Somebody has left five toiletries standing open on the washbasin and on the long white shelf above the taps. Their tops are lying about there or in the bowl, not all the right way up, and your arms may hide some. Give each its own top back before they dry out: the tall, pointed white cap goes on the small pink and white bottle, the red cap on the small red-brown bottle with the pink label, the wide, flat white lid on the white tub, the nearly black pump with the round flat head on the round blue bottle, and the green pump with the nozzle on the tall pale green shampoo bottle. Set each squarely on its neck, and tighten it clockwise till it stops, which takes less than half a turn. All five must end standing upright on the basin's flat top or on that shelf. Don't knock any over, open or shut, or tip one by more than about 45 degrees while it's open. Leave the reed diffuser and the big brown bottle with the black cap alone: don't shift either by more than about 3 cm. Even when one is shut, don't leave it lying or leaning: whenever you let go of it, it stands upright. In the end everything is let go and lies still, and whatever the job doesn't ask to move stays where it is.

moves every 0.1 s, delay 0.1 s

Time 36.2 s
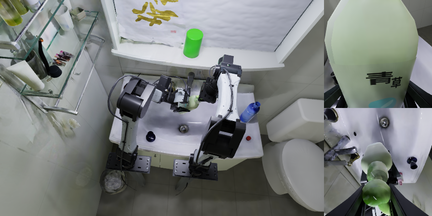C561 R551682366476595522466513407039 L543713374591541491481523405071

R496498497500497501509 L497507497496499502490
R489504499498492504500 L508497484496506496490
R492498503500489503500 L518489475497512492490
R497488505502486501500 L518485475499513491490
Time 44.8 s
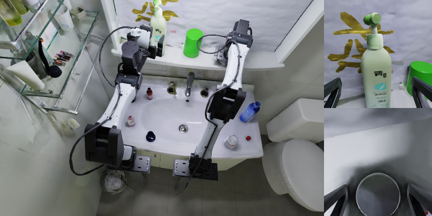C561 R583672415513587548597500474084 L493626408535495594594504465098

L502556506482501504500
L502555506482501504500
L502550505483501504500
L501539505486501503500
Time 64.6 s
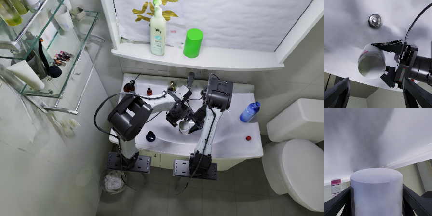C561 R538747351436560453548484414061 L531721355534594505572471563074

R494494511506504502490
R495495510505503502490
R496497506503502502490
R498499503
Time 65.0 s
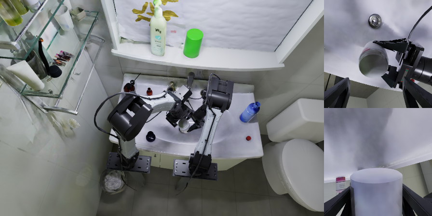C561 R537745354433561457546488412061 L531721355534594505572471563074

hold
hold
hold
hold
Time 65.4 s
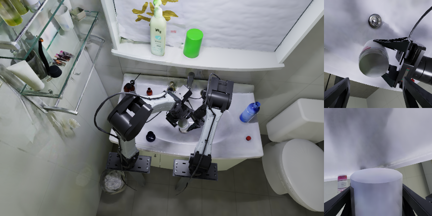C561 R536745354432561459545489411061 L531721355534594505572471563074

L503504502500500498500
L506508504501500497500
L506518502
L505529498499500500500
L502536494496500502500
L500537491495501504500
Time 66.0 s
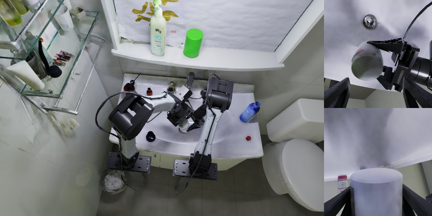C561 R536745354432561459545489411061 L533723357536593507571467562074

L499527492496500502500
L499520493497500501500
L498516493497500501495
L497515493497500502495
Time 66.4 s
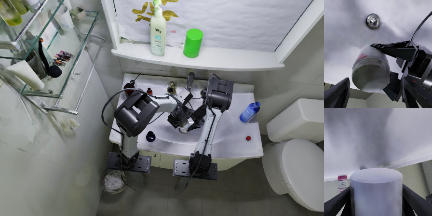C561 R536745354432561459545489411061 L533728357535593506572469562072

L496515492497500502494
L496515492497500502494
L496515492497500502494
L495515492496500503494
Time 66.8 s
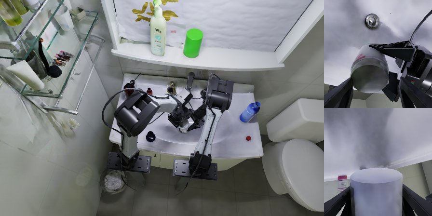C561 R536745354432561459545489411061 L534729356536593506572469562063

L496512493497500502494
L497508494498500502494
R498498499 L497506495498500501494
R497497498 L497504496498500502494
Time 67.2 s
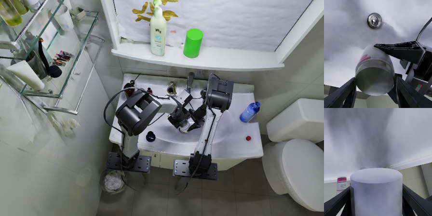C561 R537746355434563459546490412061 L533731355535594505572470563056

R497497499 L498503497498500501494
R496496498 L498503497499500501494
R496496498 L497503497498501501494
R496496498 L497503497498501502494
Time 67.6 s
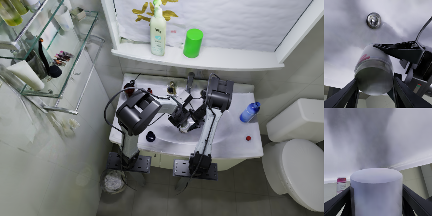C561 R537746355434563459546490412061 L534731356536593505571469563048

R496496498 L496503496498501502494
R496496498 L496503496498500502494
R496496498 L495503495498500502494
R496496498 L495503495498500502494
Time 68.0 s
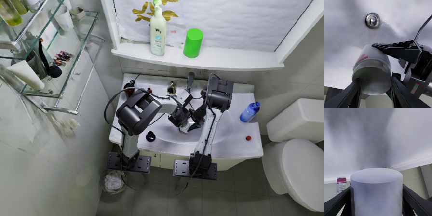C561 R538746355434563459546490412061 L534731356536593506571468563043

R497496498 L494503495498501503494
R497496498 L494504495498501503494
R497496498 L494504495498500503494
R497495499 L494504495498500503494
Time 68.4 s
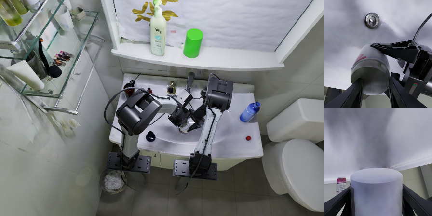C561 R537746355435563458547490412061 L534730356536593506571468563038

R497495499 L494504495498500503494
R498495499 L494504494497500503494
R498495499 L494504494497500503495
R497495499 L493504494497500503494
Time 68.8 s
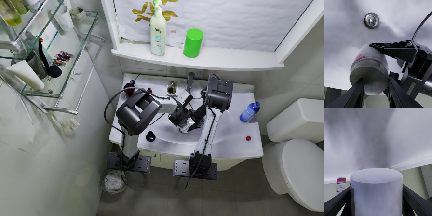C561 R537747355434563458547490412061 L535730356537593506571468563034

R497495499 L493504494497500503507
R497495499 L493505494497500503500
R498495499 L493505494497500503500
R498495499 L493504494497500503500
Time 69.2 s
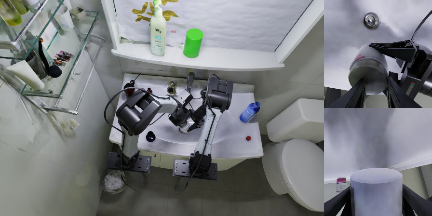C561 R537747355434563458546490412062 L535730357537593506571468563033

R498495499 L494505495498500503500
R498495498 L495506495498500502500
R498495498 L496509495498500503500
R498495498 L496512494497500503500
R498495498 L496513494498501503500
R497495498 L496513493498502503500
R497494496497500501490 L496512493500509503500
R497493496497501501490 L495511492502515504500
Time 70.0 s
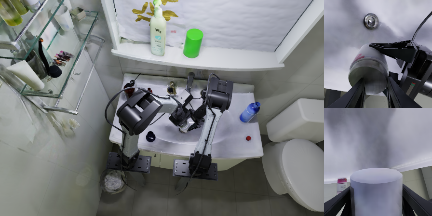C561 R537747355434564459546491412062 L535731357537593507571467562033

R498493496497501501490 L495511492507528504500
R498493495496500502490 L495511492511539505500
R498492494496500501490 L495510492515551506500
R498492493496499501490 L495510491518559506500
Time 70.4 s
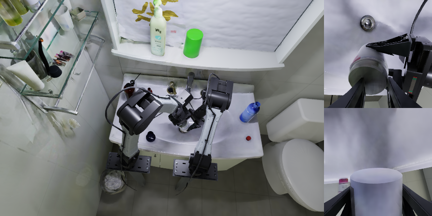C561 R537747356434564461545492411061 L535731358537593507584464542032

R499492493496499501490 L495511491520565507500
R500492492496498501490 L494511491521567507507
R500492491495498501490 L494511492522567507500
R500492490495498501490 L495510494522567506500
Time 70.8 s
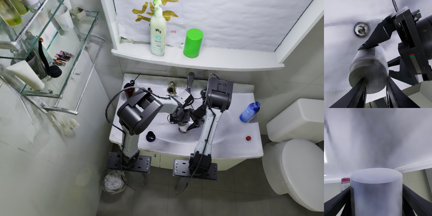C561 R537748357433564463544493410061 L536731357535594504591467474029

R500492489495498501490 L496509496523567505507
R500491489494498501490 L498508497524568504500
R499491489494498501490 L500507499524568503500
R498491489494498501490 L502506500525568502507
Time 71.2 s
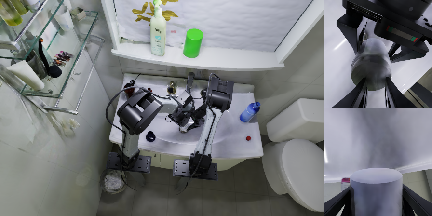C561 R537748357433564463544494410061 L535732355531595502564480426027

R498491489494498501490 L503505502526570501500
R497490490493499501490 L505504502526573501500
R496490490493499501490 L507502503527577500507
R496490491493500502490 L509501504528580499500
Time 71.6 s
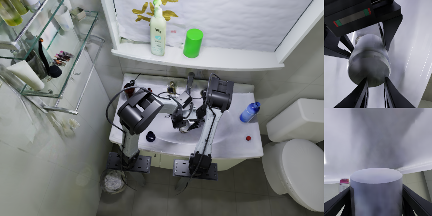C561 R538748357434565462545494411061 L533733353527596502506500400024

R495489491493500502490 L511500504527578498500
R495489492493501502490 L513499503525575497507
R495489492493501503490 L513499501520561496500
R494489492493501503490 L514499500515549495500
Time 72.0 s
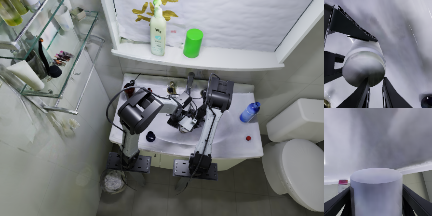C561 R538748356435566461546494412061 L532734353525597505440519422020

R494489491493501503490 L513498498509533495507
R494490492493501503490 L513498497505522495500
R494490492493501503490 L511494496502514495500
R495490492493501503490 L510490496501510494507
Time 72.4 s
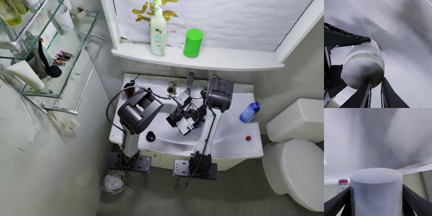C561 R538748356435565461546494412061 L531734354525597506420524446017

R495490492493501503490 L510487497500507494500
R495490492493502503490 L510484497500505493500
R497491493494502502490 L510486497500505493507
R498493493495502502490 L511488498500504493500
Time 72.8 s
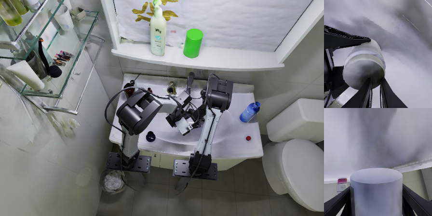C561 R537747356434564460547493412061 L531732353525597507418525448014

R499495494496501501490 L512490497499504494500
R500497494496500501490 L512492497499504494507
R500497494496500501490 L511492497499504494500
R500497494496500501490 L511492496499504494500
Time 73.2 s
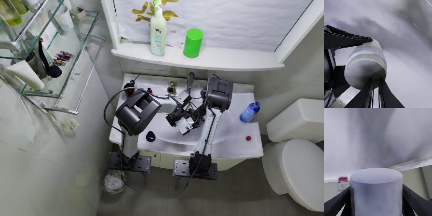C561 R537746356434563460546492411061 L531731354525596507418526449010

R500497494496500501490 L511492496499503494507
R500497494496500500490 L511492496498503494500
R500497494496500500490 L510493496498503494500
R500497494496500500490 L510493495498503494507
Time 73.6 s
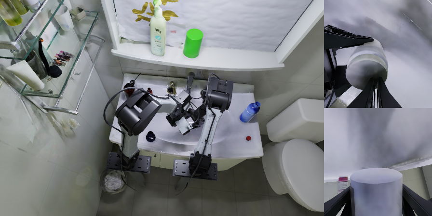C561 R537746356433563460546492411061 L531731354526596508418526449007

R500497494497500500490 L510493495498503494500
R500497494497500501490 L510493495498503495500
R500497494497499501490 L510493495498503495507
R500497494497499501490 L509493495498503495500
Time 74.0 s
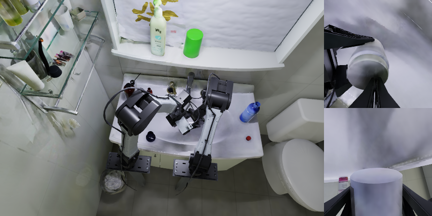C561 R537746356433563460545492411061 L531731354526596508418526449005

R499497494497499501490 L509494495498503495500
R499497494497499501490 L509494495498503495507
R499497494497499501490 L509494495498503495500
R500497494 L508494495498503495500
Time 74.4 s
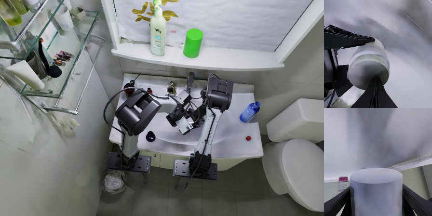C561 R537746356433563460545491411061 L532731354526596508418527449001

R499497494497499501490 L508494495498503495507
R499497495 L508494495498503495500
R499497495497499501490 L508494495498503495500
R499498495497500500490 L508494495498503495500
R499497495497500500490 L508494495498503495500
R499497495497500500490 L508494495498503495500
R500497495 L508494495498503495500
R500497495497500501490 L508494495498503496540
R499497495 L507495494498503496540
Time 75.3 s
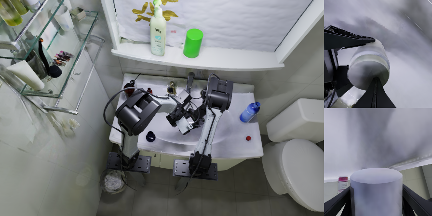C561 R537746356433563460545492411061 L531731354526596507418525449009

R498497495497499500490 L508492495498503495540
R496497495497499500490 L511489497499504494531
R496497495497499501490 L511478500500504492522
R495496496497500501490 L513467504503504490507
